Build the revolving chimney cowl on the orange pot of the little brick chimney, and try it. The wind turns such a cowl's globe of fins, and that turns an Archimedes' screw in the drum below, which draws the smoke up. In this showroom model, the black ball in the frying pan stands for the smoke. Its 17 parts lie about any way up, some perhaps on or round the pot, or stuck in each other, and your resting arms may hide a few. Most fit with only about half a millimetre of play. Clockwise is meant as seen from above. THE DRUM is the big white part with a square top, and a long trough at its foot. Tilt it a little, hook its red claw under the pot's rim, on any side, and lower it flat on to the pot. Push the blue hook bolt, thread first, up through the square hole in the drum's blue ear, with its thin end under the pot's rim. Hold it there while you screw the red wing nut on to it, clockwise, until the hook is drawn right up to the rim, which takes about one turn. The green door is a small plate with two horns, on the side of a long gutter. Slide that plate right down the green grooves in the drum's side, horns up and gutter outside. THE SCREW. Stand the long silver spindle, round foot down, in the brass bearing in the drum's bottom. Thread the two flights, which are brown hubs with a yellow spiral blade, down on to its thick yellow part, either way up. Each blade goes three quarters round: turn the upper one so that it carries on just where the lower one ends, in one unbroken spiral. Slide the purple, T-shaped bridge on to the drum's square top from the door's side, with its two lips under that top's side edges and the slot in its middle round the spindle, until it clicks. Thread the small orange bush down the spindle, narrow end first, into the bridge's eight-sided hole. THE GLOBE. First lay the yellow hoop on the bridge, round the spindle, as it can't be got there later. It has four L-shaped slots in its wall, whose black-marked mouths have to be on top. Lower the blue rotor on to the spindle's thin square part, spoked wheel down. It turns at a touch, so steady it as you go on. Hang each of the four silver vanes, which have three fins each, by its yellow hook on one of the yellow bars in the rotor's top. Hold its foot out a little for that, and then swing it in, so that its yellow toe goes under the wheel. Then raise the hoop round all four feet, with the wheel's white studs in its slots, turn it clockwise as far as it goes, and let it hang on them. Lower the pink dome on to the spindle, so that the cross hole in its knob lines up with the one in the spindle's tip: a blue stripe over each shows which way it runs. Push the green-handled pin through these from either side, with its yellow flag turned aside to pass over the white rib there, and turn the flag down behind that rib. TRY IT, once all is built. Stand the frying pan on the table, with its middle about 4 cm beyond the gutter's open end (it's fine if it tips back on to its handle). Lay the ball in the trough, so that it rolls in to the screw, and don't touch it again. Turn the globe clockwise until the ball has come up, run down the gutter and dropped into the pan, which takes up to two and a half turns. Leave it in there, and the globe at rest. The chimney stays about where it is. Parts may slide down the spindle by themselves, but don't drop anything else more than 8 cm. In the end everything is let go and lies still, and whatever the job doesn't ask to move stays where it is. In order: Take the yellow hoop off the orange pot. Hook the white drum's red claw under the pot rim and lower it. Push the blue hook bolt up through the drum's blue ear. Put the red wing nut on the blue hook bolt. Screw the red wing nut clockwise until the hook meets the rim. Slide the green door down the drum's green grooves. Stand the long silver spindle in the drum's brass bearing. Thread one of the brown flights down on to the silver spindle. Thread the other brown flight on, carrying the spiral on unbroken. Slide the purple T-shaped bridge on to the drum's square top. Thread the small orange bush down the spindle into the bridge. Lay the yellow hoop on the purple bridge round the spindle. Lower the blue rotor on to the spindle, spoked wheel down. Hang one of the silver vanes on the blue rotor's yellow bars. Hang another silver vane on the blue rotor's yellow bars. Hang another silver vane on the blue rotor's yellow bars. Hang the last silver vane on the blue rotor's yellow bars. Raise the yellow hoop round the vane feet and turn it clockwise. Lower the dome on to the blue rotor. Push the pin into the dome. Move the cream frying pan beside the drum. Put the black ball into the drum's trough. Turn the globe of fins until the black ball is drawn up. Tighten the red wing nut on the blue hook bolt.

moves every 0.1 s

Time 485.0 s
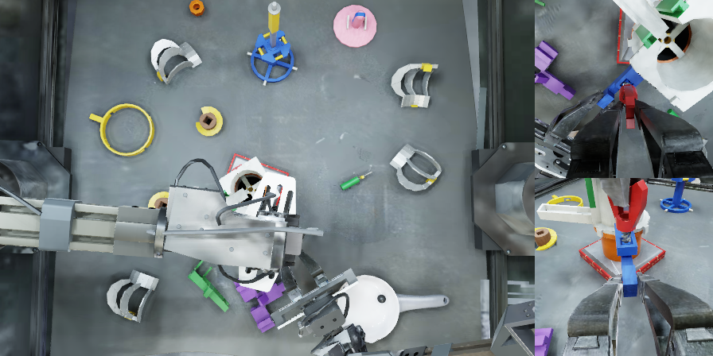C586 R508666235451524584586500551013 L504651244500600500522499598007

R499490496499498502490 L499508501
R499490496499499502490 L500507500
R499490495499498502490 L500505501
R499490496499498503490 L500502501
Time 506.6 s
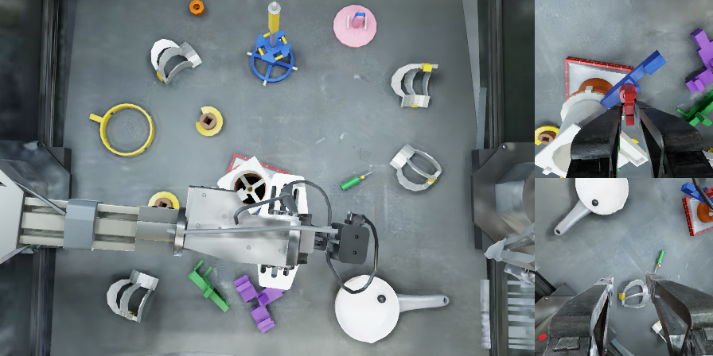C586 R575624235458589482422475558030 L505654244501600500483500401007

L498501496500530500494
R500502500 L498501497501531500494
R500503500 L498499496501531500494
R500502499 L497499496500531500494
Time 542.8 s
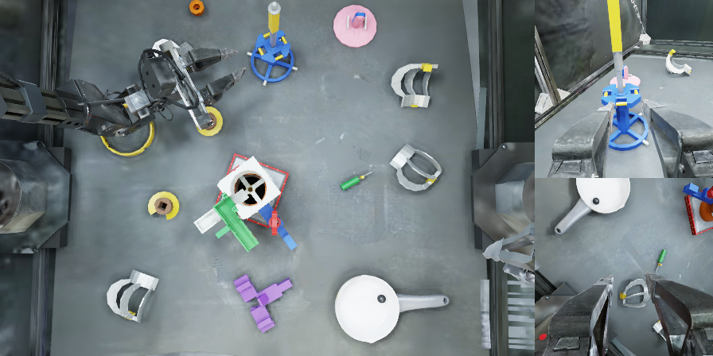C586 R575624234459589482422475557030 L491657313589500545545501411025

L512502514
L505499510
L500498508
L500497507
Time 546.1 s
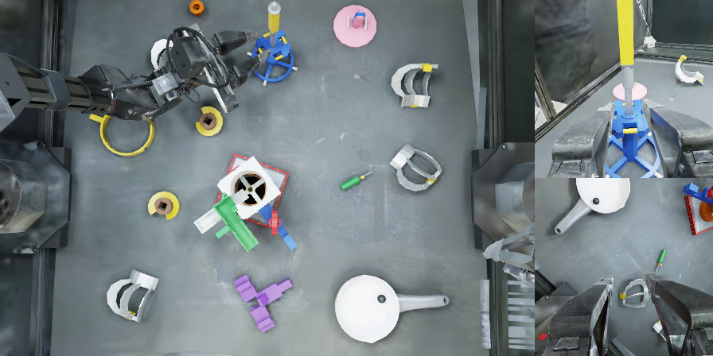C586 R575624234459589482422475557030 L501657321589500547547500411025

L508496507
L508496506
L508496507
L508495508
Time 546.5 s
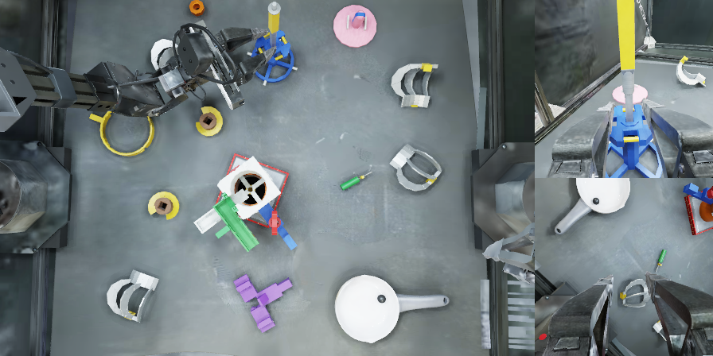C586 R575624234459589482422475557030 L503657322589500546546500411025

L508496508
L508496508
L506496506
L503495504
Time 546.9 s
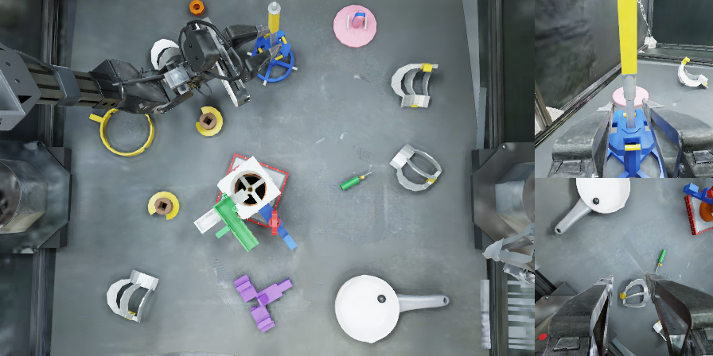C586 R575624234459589482422475557030 L505658323589500546546500411025

L502495504500499499475
L502495504500499499475
L502494503500499498488
L502493504501499498495
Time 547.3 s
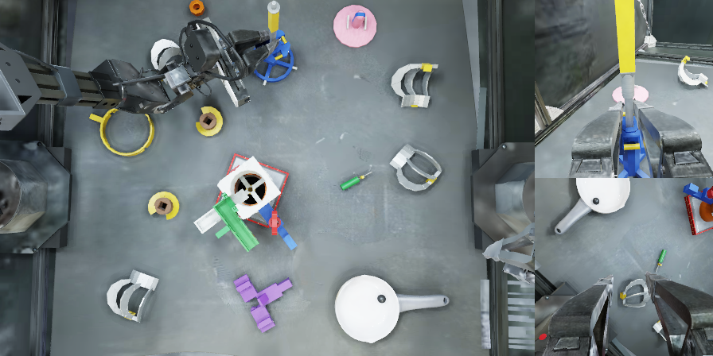C586 R575624234459589482422475557030 L506658323589501546546500411006

L502493503501499498495
L501493504500499498495
L501493504
L502493503
L502493504
L501494504
L501493505
L501494504
L501494504
L502493503
L501494504
L502493504
L502493504
L501494504
L501494504
L501494504
L501493505
L501493504
L501494505
L501493504
L502493504
L501493505
L501493505
L501492505
L502493504
L501494504
L501494504
L501490503
L501485502
L501482503
L500480503501499497495
L500474502502500497495
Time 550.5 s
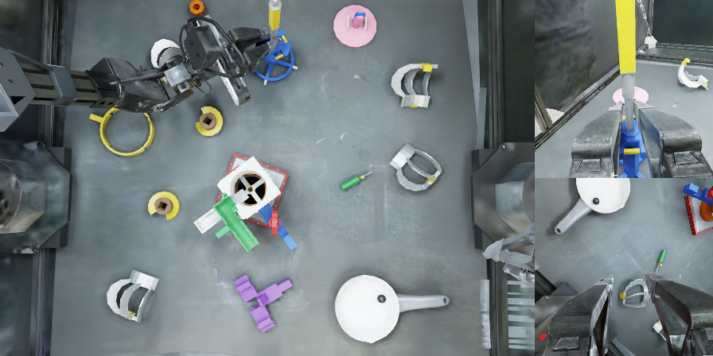C586 R575624234459589482422475557030 L506656323589501546546500411006

L500468502
L500464502
L499464501
L499464501
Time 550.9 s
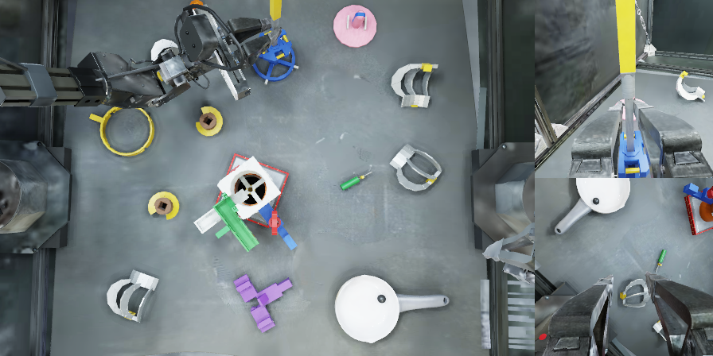C586 R575625234459589482422475557030 L506648323589500546546500411006

L499464501
L500465501
L500464501
L500463502
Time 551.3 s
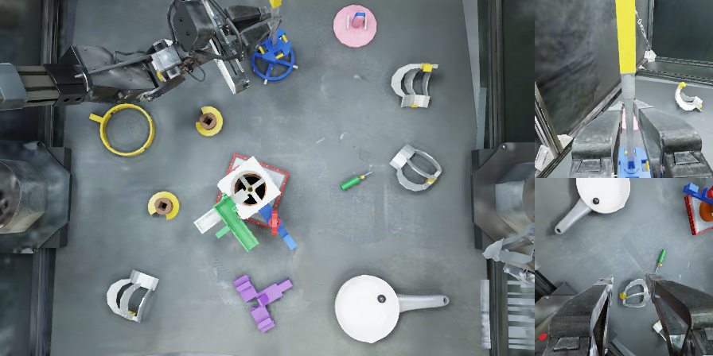C586 R575625234459589482422475557030 L506639324589501546546500411006

L501462500
L501471501
L502478501501500497495
L502484501501500497495
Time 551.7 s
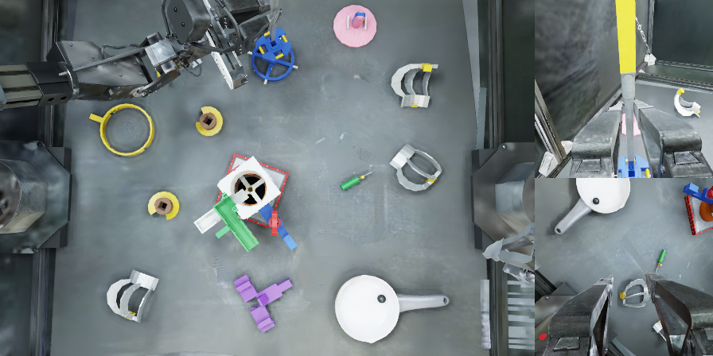C586 R575625234459589482422475557030 L506634323589502546546500411006

L501485501501500497495
L501485501501500497495
L502485501501500497495
L502485501502499497495
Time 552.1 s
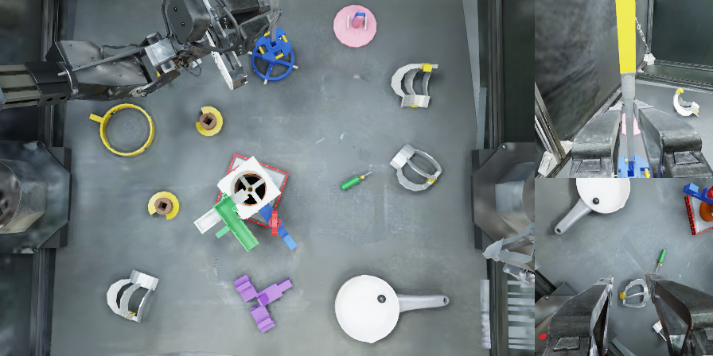C586 R575625234459589482422475557030 L506634323589502546546500411006

L502486501502499497495
L502486502502500497495
L502485501502500497495
L502486501502500497495
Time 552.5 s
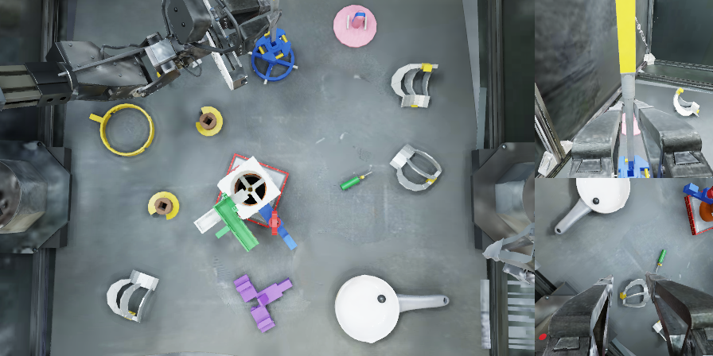C586 R575625234459589482422475557030 L506634323589502546546500411006

L501485502501499496495
L502486501501500496495
L502486502501500497495
L501487502501500497495
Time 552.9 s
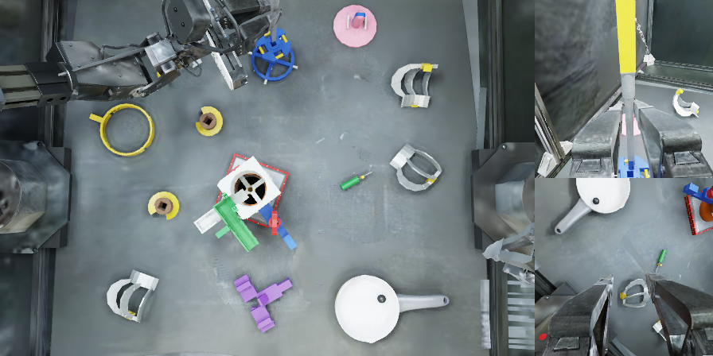C586 R575625234459589482422475557030 L506634323589502546546500411006

L501486503502499497495
L501485503502499497495
L501486502502499497495
L501486502502499497495
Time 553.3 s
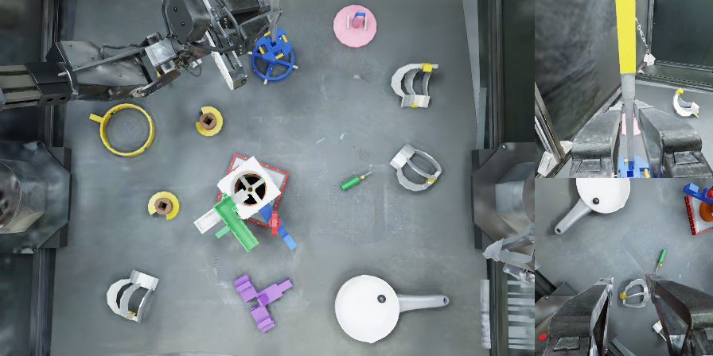C586 R575625234459589482422475557030 L506634323589502546546499411006

L502486502502500497495
L502485501502500497495
L501486502502500497495
L501486502502500497495
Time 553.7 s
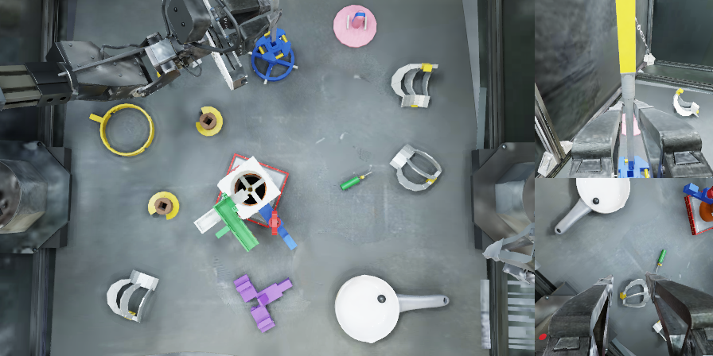C586 R575625234459589482422475557030 L506634323589502546546500411006

L501487502501499497495
L501486502501499497495
L502485502501500496495
L502485502502500497495
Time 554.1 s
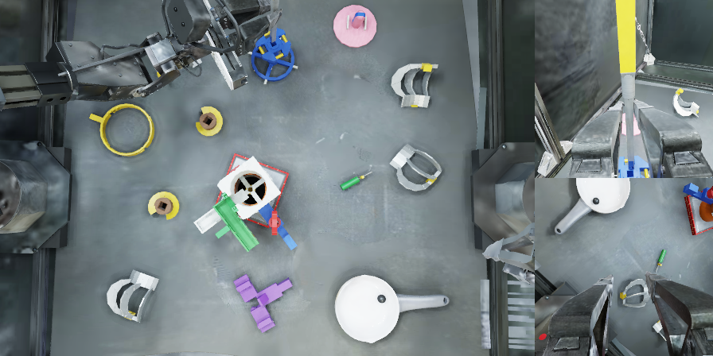C586 R575625234459589482422475557030 L506634323589502546546499411006

L501486502502499497495
L501486503502499497495
L502486501502500497495
L502486502502500497495
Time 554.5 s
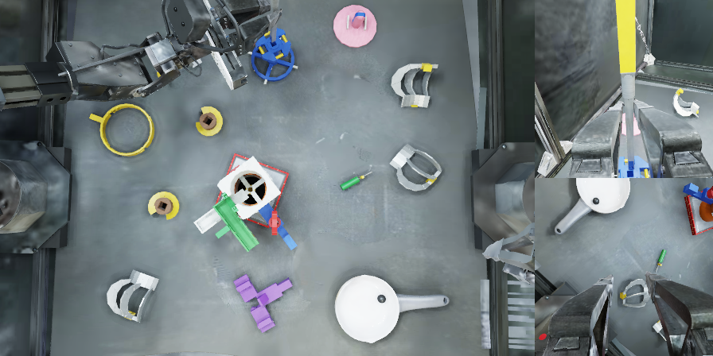C586 R575625234459589482422475557030 L506634323589502546546499411006

L501486502502500497495
L501486502502499497495
L501486503501499497495
L501486502502499497495
